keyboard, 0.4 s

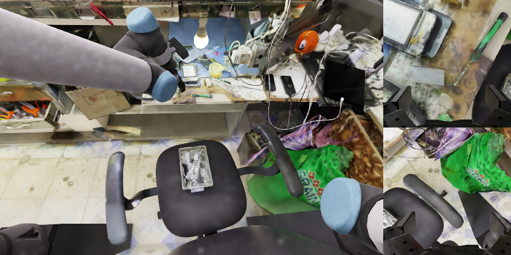R 498 246 297, 1 100 -3, 80 -2 -61, 85. L -43 496 515, 30 94 17, 53 -1 -85, 85. Camera 561, 3 86 51, 100 -3 0

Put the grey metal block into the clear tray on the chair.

-
